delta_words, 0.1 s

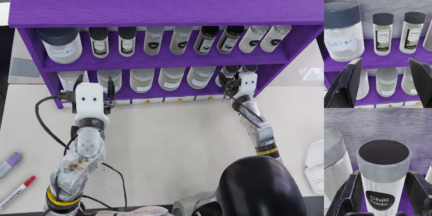R 311 735 459, -25 20 95, 97 2 25, 43. L -71 544 301, -4 14 99, 100 0 4, 53. Camera 859, 12 91 40, 99 -13 0

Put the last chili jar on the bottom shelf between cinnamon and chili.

R left 1 down 3 away 6 tipaway 1 cw 1 tipright 1 close 43 L right 0 tipaway 0 open 1
